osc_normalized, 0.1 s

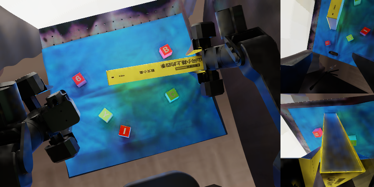R 523 -165 126, 30 39 -87, -95 9 -29, 45. L 469 185 241, 48 -26 -84, -88 -20 -44, 86. Camera 310 38 850, 22 -6 -97, -26 -96 0

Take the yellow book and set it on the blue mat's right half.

[0.000, 0.000, 0.000, 0.000, 0.000, 0.000, -0.06, 0.000, 0.000, 0.000, 0.000, 0.000, 0.000, -1.00]
